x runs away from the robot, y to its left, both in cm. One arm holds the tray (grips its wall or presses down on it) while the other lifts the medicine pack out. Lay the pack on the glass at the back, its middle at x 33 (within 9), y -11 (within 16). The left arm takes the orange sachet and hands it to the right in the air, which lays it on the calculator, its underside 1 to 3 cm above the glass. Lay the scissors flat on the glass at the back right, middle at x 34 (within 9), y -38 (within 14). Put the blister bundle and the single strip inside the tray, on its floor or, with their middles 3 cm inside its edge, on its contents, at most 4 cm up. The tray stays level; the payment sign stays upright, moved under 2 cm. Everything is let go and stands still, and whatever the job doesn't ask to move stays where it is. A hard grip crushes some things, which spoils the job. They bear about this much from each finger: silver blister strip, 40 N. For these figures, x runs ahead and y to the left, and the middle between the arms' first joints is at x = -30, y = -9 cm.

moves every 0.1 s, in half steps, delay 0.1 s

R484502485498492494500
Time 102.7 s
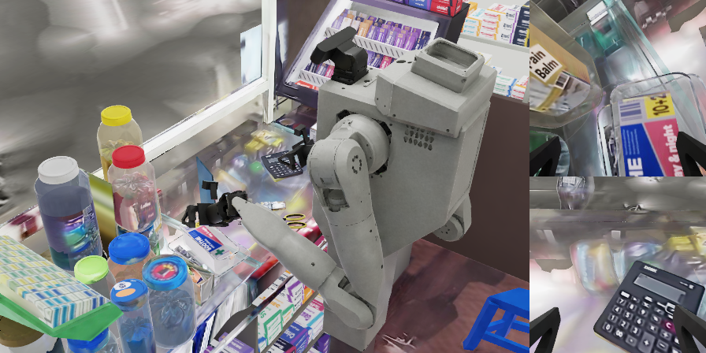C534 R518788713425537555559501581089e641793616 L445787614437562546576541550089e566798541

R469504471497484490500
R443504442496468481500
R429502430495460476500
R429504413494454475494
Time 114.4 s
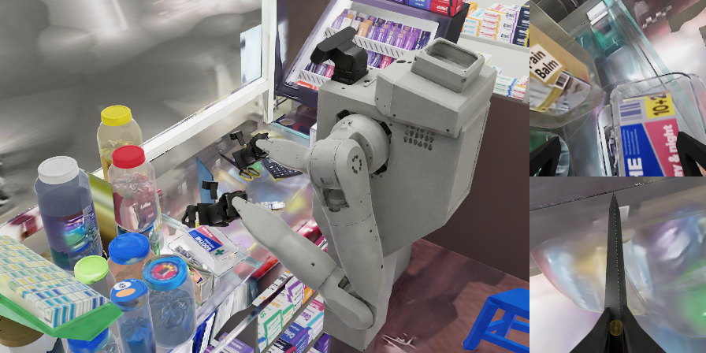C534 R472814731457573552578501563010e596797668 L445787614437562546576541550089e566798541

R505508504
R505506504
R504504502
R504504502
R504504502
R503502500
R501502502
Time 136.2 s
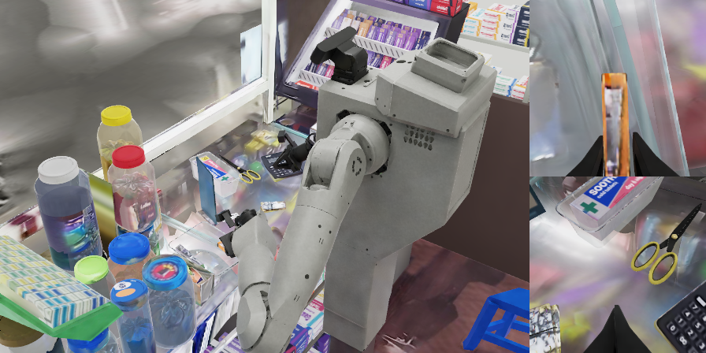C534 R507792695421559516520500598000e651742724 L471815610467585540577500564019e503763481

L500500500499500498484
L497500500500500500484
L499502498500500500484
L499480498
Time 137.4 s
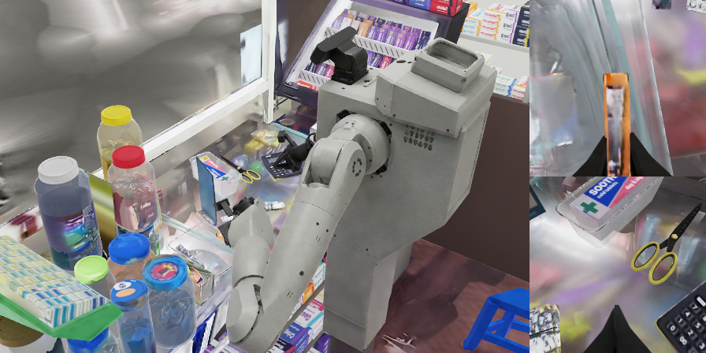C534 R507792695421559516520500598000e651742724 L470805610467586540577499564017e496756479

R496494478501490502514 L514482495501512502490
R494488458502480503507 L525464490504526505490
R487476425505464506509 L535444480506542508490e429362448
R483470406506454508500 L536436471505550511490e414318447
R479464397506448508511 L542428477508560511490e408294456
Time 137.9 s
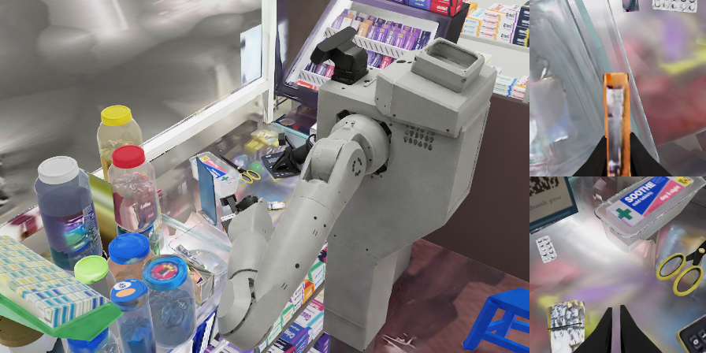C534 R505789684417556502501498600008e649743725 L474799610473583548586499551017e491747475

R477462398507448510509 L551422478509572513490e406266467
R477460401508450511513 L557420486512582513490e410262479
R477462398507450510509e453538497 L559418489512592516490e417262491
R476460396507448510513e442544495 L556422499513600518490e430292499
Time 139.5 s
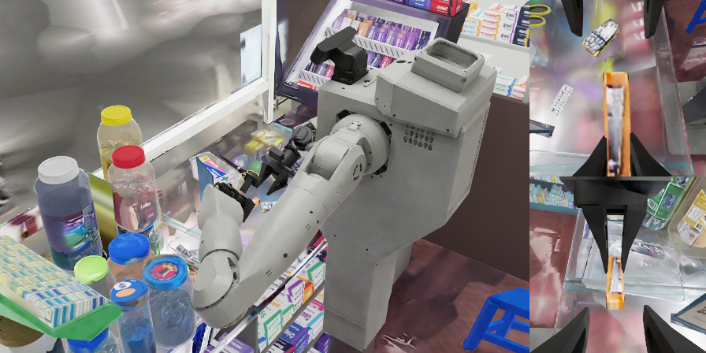C534 R496772631439548437422482560042e620757725 L486782620532571563578518440017e478736478

hold
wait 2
R491512491499498498500
R481524484499496496500
R473530477
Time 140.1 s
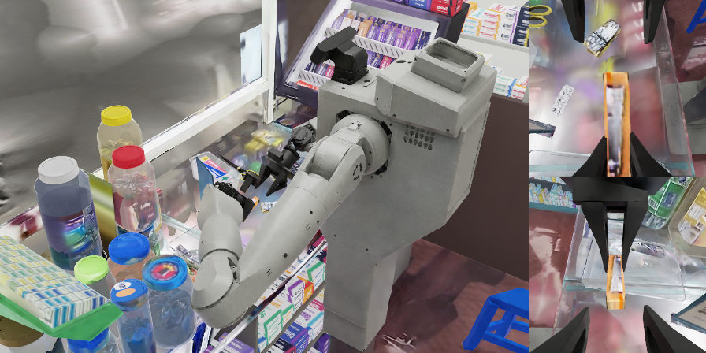C534 R494775630441549436422483560042e618759724 L486782621532571563578518440017e478736478

R476526473500494500500
R475520476
R477520479
R486510488500500500460
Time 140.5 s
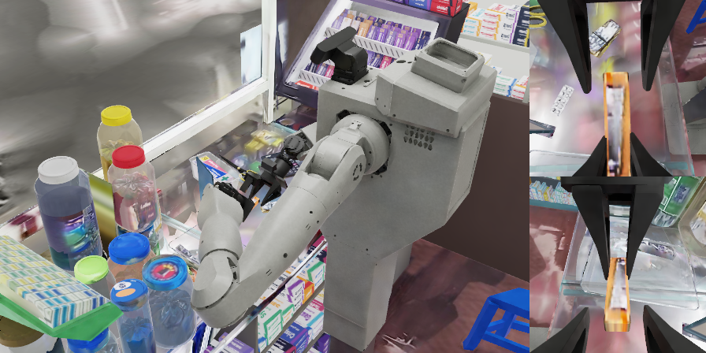C534 R490780626442550435420484558042e613763722 L486782621532571563578518440017e478736478

R495500494500500500460
R498498501500500500471
R500498500498500501484
R501498502500500500484
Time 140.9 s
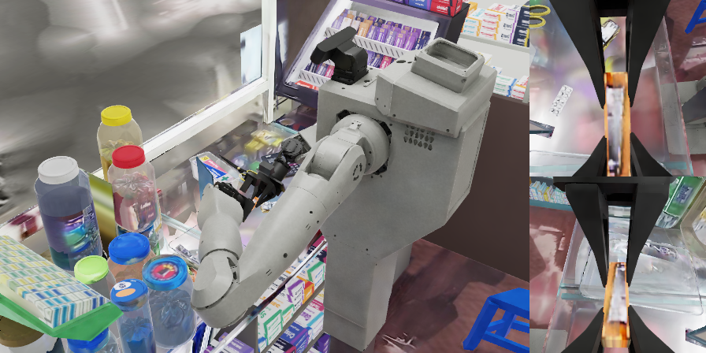C534 R489781625443550435420484558017e611764721 L486782620533571563578518439017e478736478

R500498500501500502484
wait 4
L500500500500500500524
L500498500500500500524
L502498499500500500521
hold
L488494484
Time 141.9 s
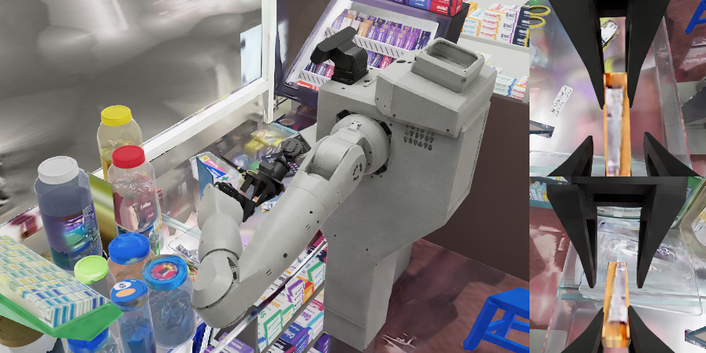C534 R489781625442549435420484558017e611764721 L486781620533571563578518439039e478733477

L476488468
L468492456500492503500
L476502453498486501500
L489508458496488498500
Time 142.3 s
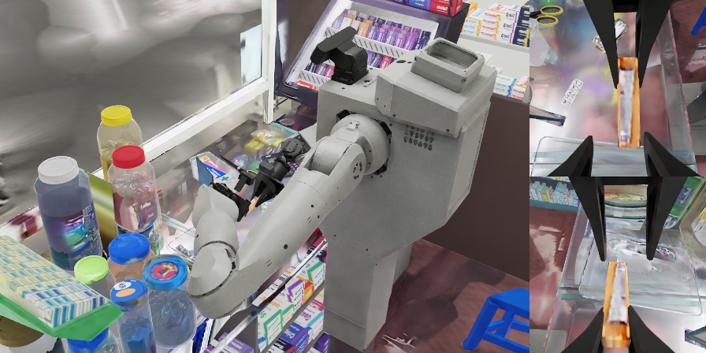C534 R489781625442549435420483558017e611764721 L480778616529569567581520444039e476720474

L492506461498490497500
L488504467499488498500
R496500518498514501490 L488504469499484498500
R494500519498514501490 L489504468499476498500
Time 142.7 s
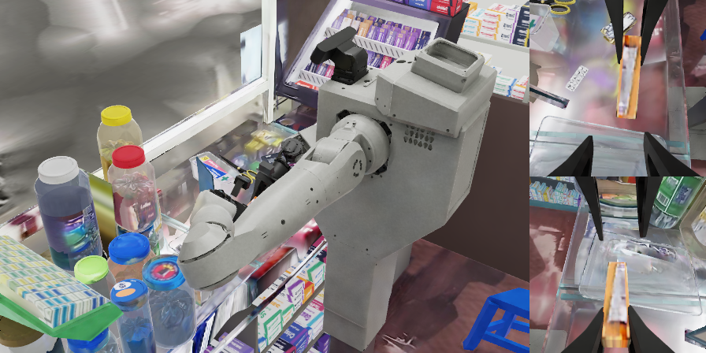C534 R487780626439549437423482561017e612764721 L478777611523567570586519453039e473700472

R498506528496520501490 L493506463500470497500
R502510516496512498490 L493502470500476497500
R497510537496528501490 L485500466502468496500
R490508557495544504490 L477494465508454497500
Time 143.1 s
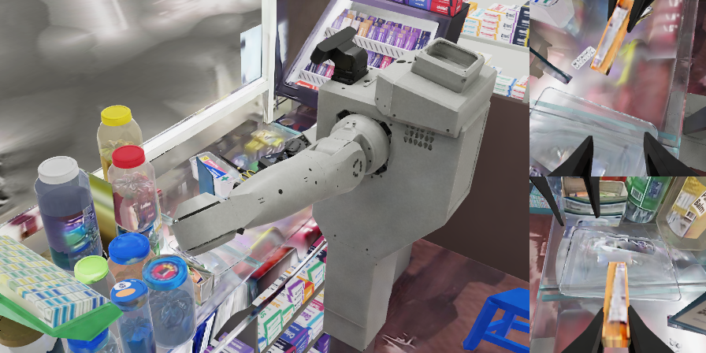C534 R486780631432547444431482570017e616766719 L477779605512566574594517470039e472683473

R490512571494554505490 L483502450505450494500
R499524563491550501490 L483498453505450496500
R495520561492550503490 L478494459508450497500
R490514564492552503490e539550434 L482496459509450496500
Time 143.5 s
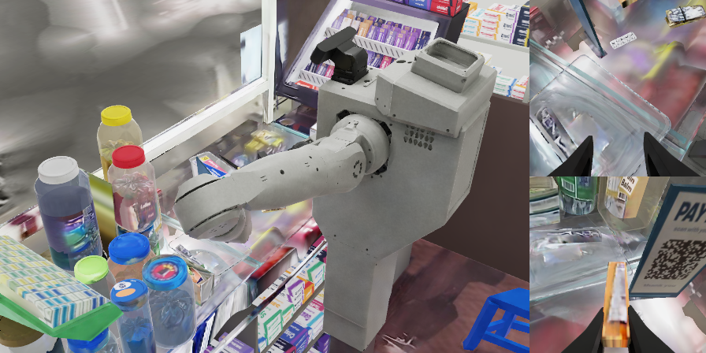C534 R483781647413541472462481590017e625770713 L472780597486563577599514507039e475673473

R492512563491552504490e532556425 L483498456508450494500
R494514564489554505490e527558418 L484498457508450494500
R502522568489554505490 L482496459508448494500
R506524570489552505490 L482498459508448494500
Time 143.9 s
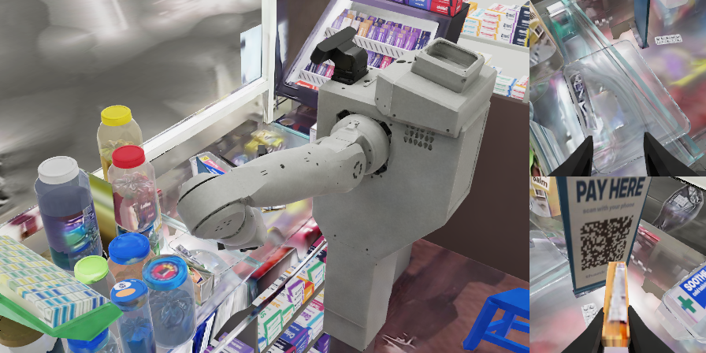C534 R481781663407536505499483599017e631778701 L468780587460560570590509544039e477672472

R515528578491550504490 L483500460508450494500
R520526585491550504490 L484500462511450495500
R533532592491550504490e529536414 L489500468509458496500
R542534595492548506490e532536402 L492500476506466495500
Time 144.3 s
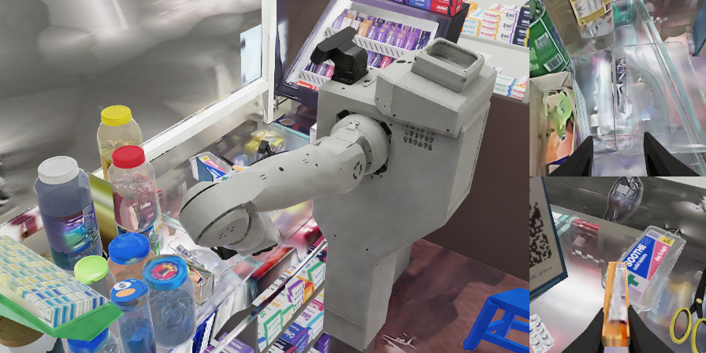C534 R484784681413532537535489593017e635785688 L463780578439558554568504573039e478675470

R558542599491546504490e541528401 L496498491503484498500
R570550602491546501490 L498498501
R578550599494540502490
R576548591494532502490e543508419
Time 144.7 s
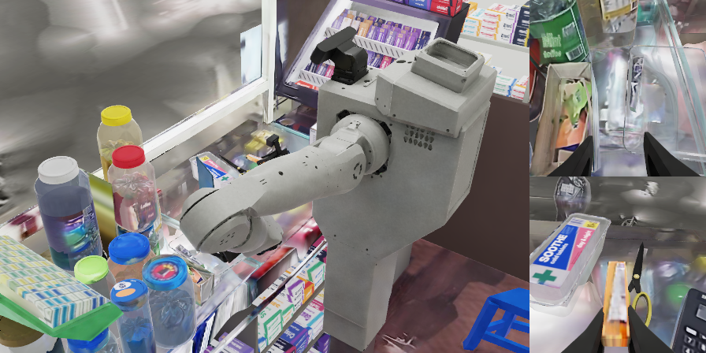C534 R495790703428531562563495577017e642790672 L462780575434558548559502580039e478677470

R580544595497526502490e542508412
R584554587494526502490e539506414
R559578544492516499490
R534584522494508499490
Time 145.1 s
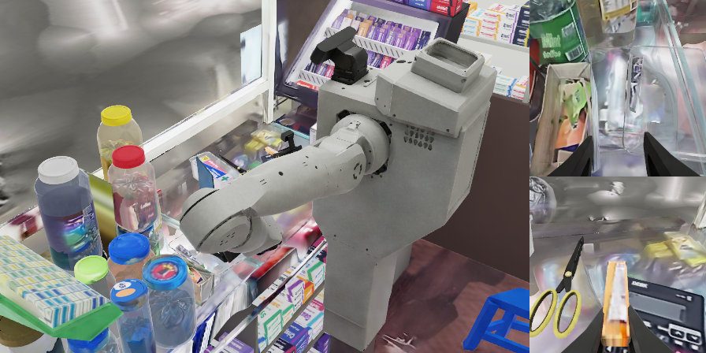C534 R512799723441530575578497563017e649791659 L462780575434558548560502580039e478678470

R512564506e500506460
R506544501e494510458
R501522494
R499512491
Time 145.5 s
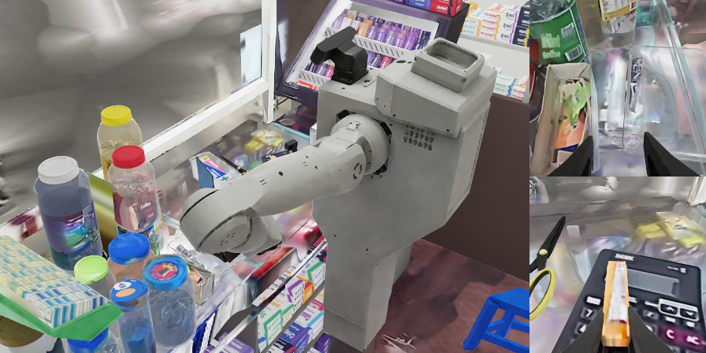C534 R513807724442531575578498562017e650791654 L462780575434558548560502580039e478678470

R502504499
R503504500
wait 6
R500500500500500500518
R500500500500500500518
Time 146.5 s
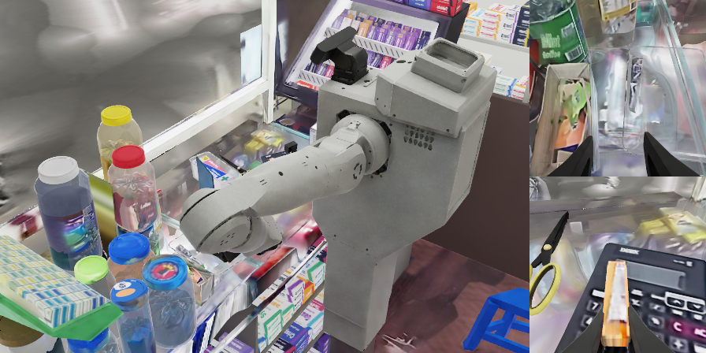C534 R513808723441532574578499562017e650791653 L462780576434558548560502580039e478678470

R500498500500500500516
Re493506480
R502476496e493506473
R504454492
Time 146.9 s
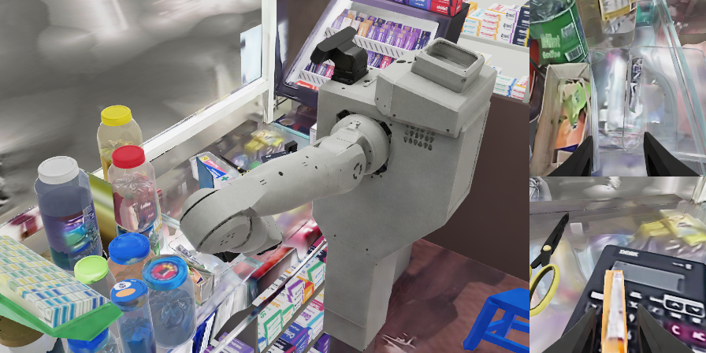C534 R513807724441531575578498563033e650791653 L462780576434558548560502580039e478678470

R487434462501486502500
R475426446503474500500
R457450425504456499500e526482543
R446476416506448498500e522480558
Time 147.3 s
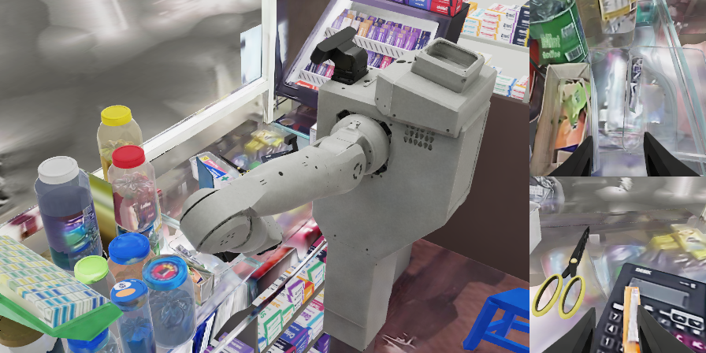C534 R510796716432531567570498572033e651790654 L462780576434558548560502580039e478678470

R441500409504444492500
R442500411505444489500
R439494420505446489500
R441496422503446488500
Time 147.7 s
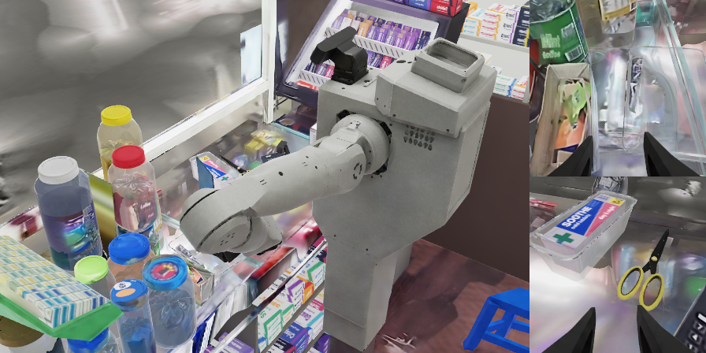C534 R498796696413535536537495593033e653787667 L462780576434558548560502580039e478678470

R438502419503446483505
R442508424503450480505e434498576
R440510428501450477505e419500572
R437510424500450476500
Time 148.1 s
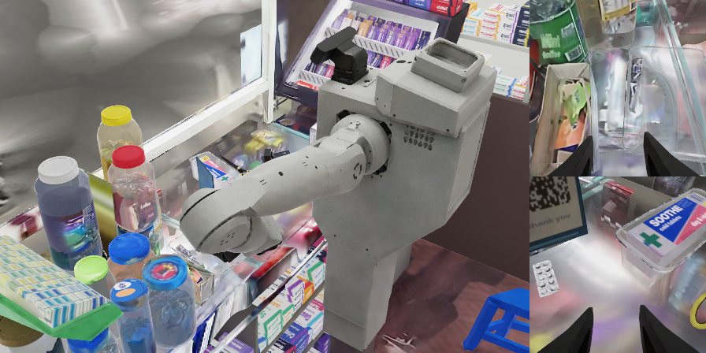C534 R486799676412547499495494600037e643785683 L462780576434558548560502580039e478678470

R436514423500448473505e386494581
R435522414501444467500e367488585
R439522423501448467500e367482582
R442520428501452467500e366478578
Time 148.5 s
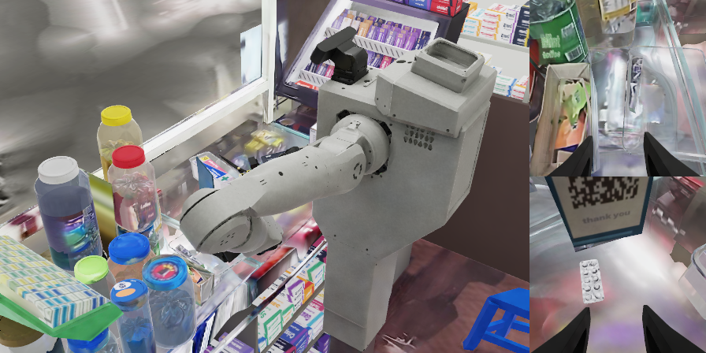C534 R480802666420557480474496596041e630785692 L462780576434558548560502580039e478678470

R456510450502464476500e395480560
R468504469501476484500e425484543
R477494485501488492500e453490524
R486492501
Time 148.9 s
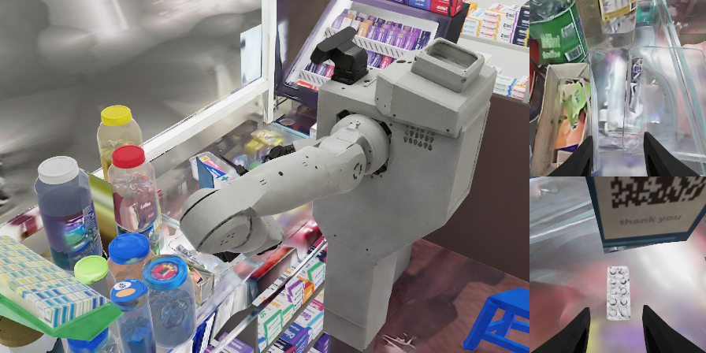C534 R474805658433567467456500590041e617782700 L462780576434558548560502580039e478678470

R495496504
hold
R499498496
R499498496
R499500496
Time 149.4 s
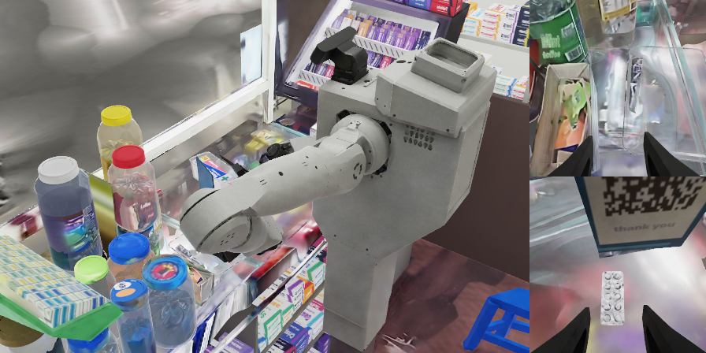C534 R473805659433567468457500590041e615782701 L462780576434558548560502580039e478678470

hold
hold
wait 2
R486512491500498500500
R473524483500496503500
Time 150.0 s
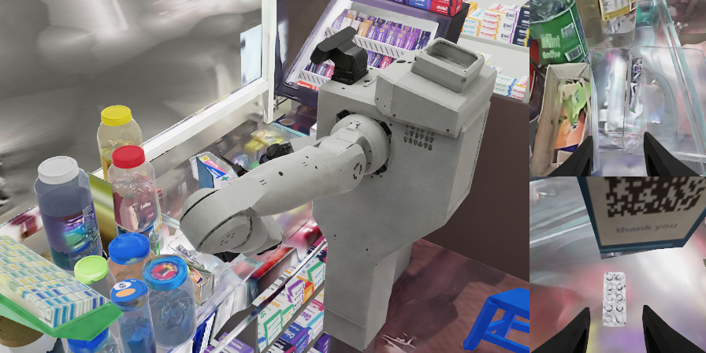C534 R473805658433567468457500590041e615782700 L462780576434558548560502580039e478678470

R466538478
R468542484
R480538493e481498504
R490530497e488492511
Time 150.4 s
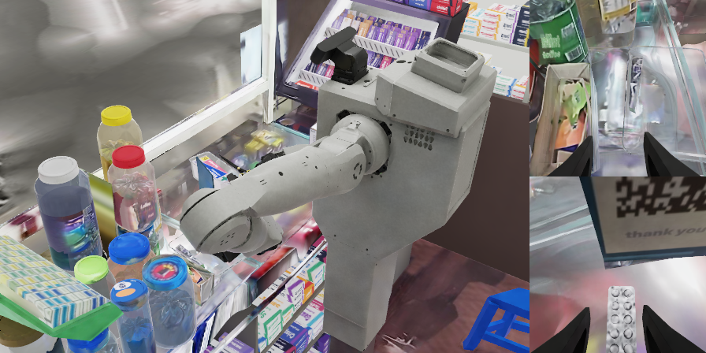C534 R468814653433566466455500589041e610784698 L462780576434558548560502580039e478678470

R495520506
R496516515
R498514511
R501510509
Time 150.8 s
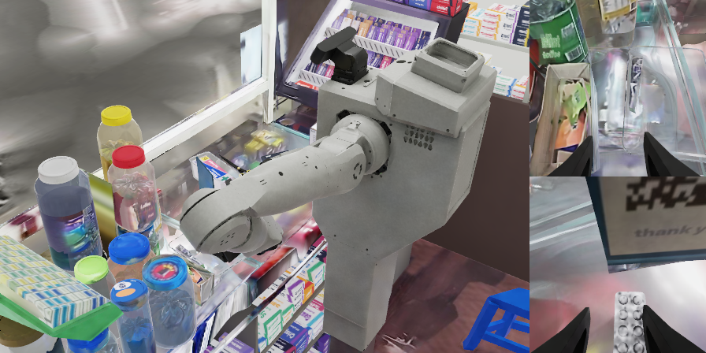C534 R467816652432565465454501589041e609784699 L462780576434558548560502580039e478678470

R501508509502500499495
R501508509502500499495
R503510508502500499492
R505510506500500497492
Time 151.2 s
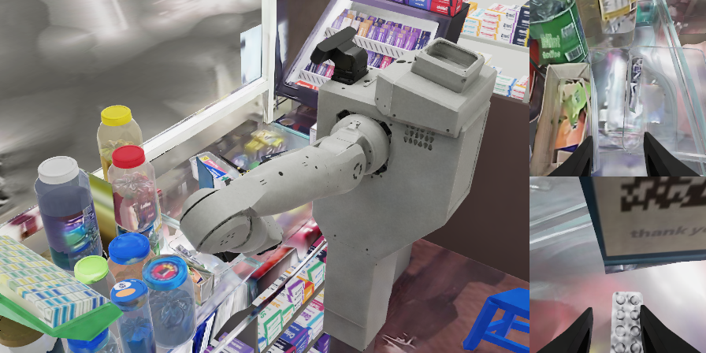C534 R466816653432564465455500589036e609784699 L462780576434558548560502580039e478678470

R504508505500500497492
R504506502500500497492
R503506500500500497492
R503506500500500497492
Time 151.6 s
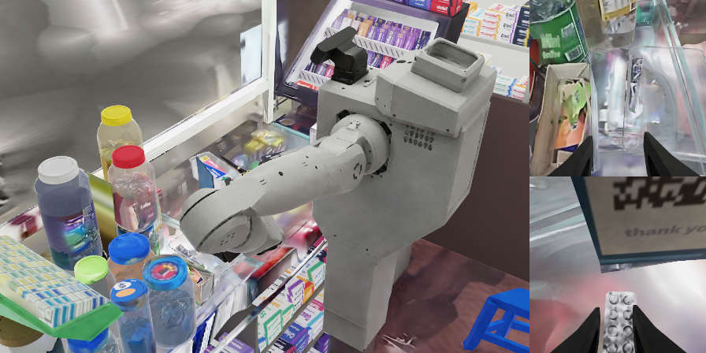C534 R466816654432565465455500589024e609783699 L462780576434558548560502580039e478678470

R504504499500500497493
R503504500500500500495
R503504500
R501506502
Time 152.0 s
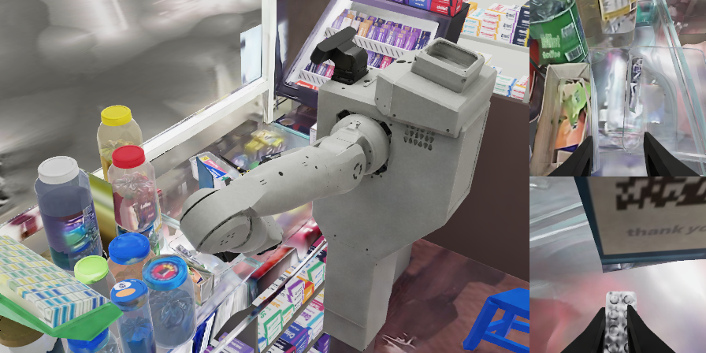C534 R466816653432565465454500589017e609783699 L462780576434558548560502580039e478678470

R501504502
R501504502
R501484502
R503464500
R500448500
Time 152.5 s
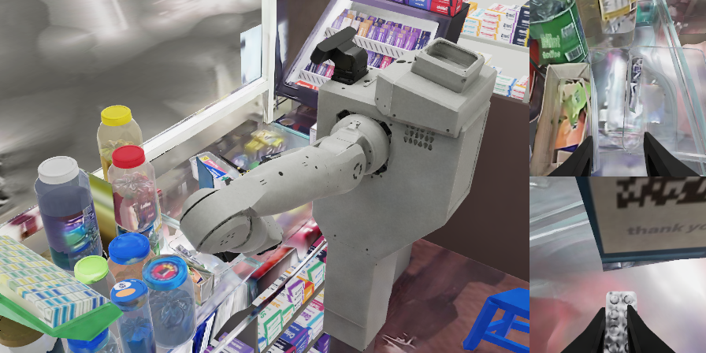C534 R467816654433566465454500589017e609783700 L462780576434558548560502580039e478678470

R492436499
R488444497499500506500e487486519
R488462497499500506500e489488518
R488474501499498506500
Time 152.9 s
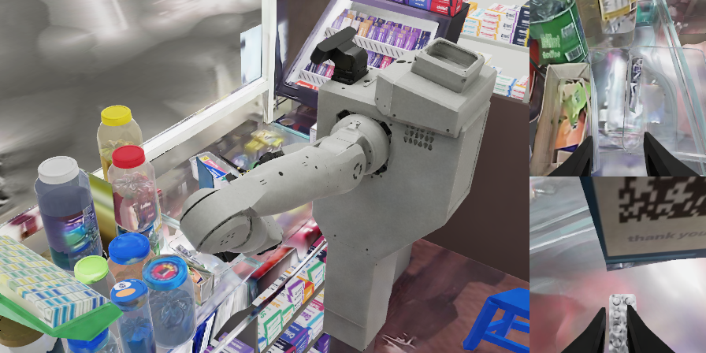C534 R468811654434568466455501589017e609782701 L462780576434558548560502580039e478678470

R490476500499498506500
R490478500499500506500
R490478497499500506500
R493484498
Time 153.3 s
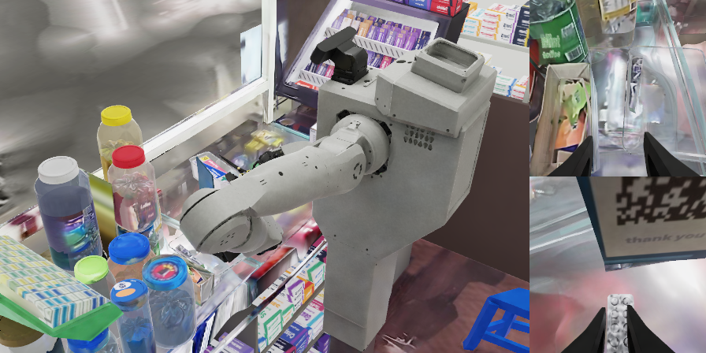C534 R468810654434568466455501589017e608781703 L462780576434558548560502580039e478678470

R496488498
R497492500
R497494500
hold
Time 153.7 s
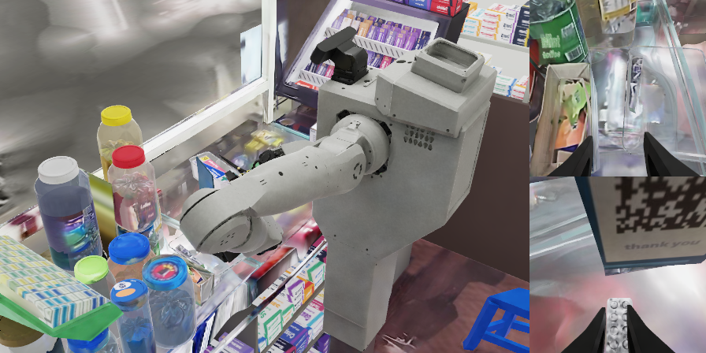C534 R467809654434567466455500589017e608781703 L462780576434558548560502580039e478678470

hold
hold
hold
R500506503498498501515
R501512504498496501515
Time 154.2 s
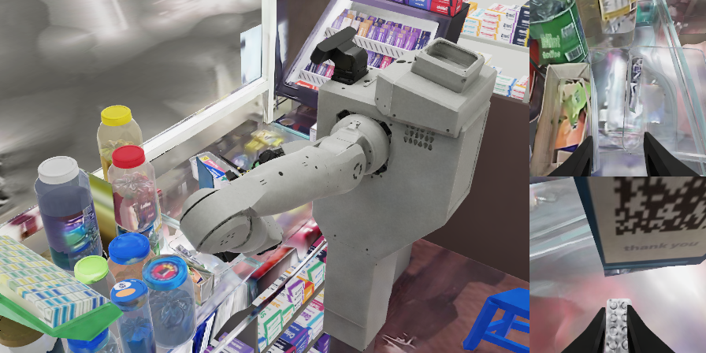C534 R467808654433566466455500589019e608781703 L462780576434558548560502580039e478678470

R504516505500496500510
R505516506
R505516504500498497510e499486518
R504518502499498498510e497484522
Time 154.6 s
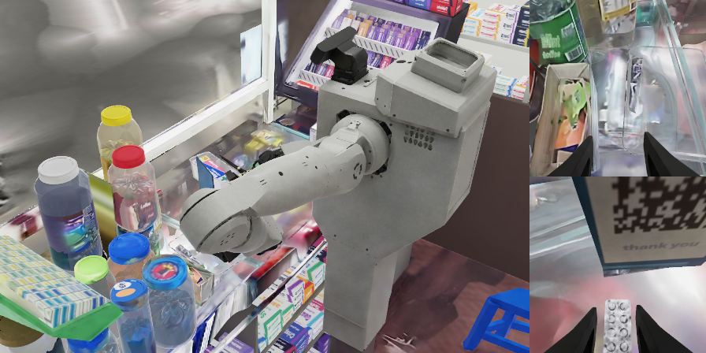C534 R467809654433565464453500588033e608780704 L462780576434558548560502580039e478678470

R501518509502498499506
R498512514
R499512506
R503518500
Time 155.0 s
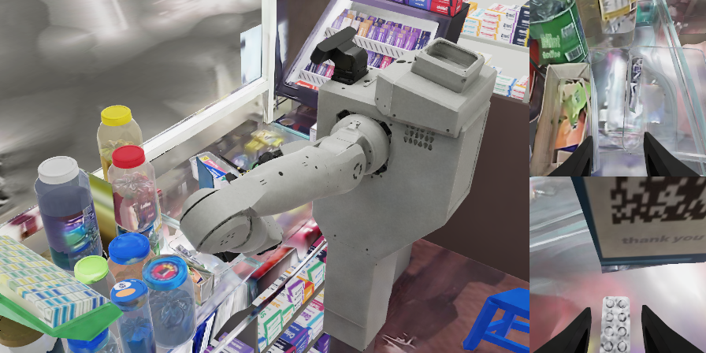C534 R467811655434565464452500588040e608778707 L462780576434558548560502580039e478678470

R504520499
R504520499e500492510
R503520498e498490511
R502518503
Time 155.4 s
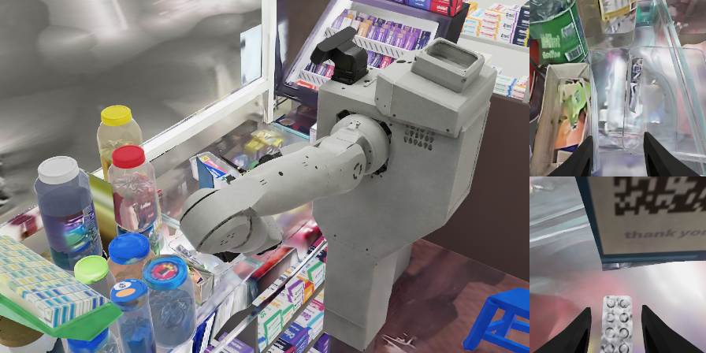C534 R468815653434566463451501587040e607778707 L462780576434558548560502580039e478678470

R497514510
R499516506
R502516503
R503518500
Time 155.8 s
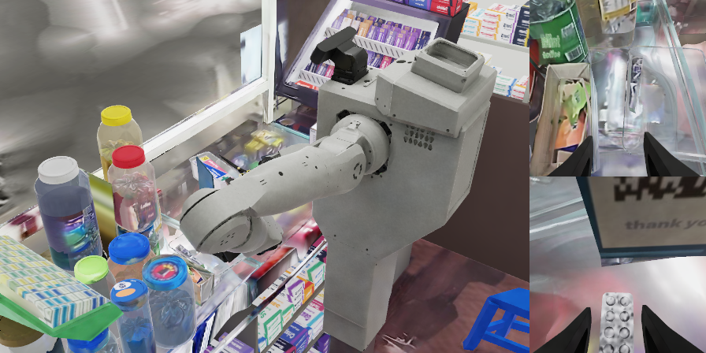C534 R467816655434565463452500588040e607777708 L462780576434558548560502580039e478678470

R503524500
R504524502e498494507
R500500500500500500500
R500500500
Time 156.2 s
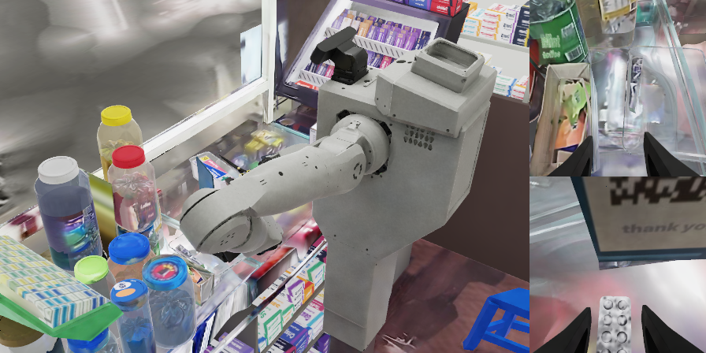C534 R466816655433564463452500587040e607777708 L462780576434558548560502580039e478678470

hold
R501506502
R503508498496500498500
R503510498495500496500
R503510500
R501508502
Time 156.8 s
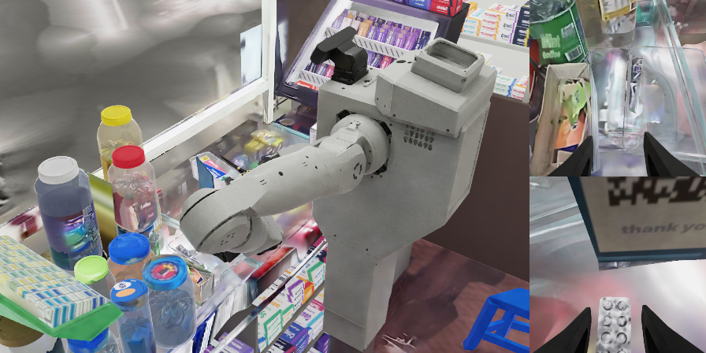C534 R466816655433564462452502587040e607776709 L462780576434558548560502580039e478678470

R502506503499500498495
R501506502499500498495
R502506503499500498492
R501506502500502500492
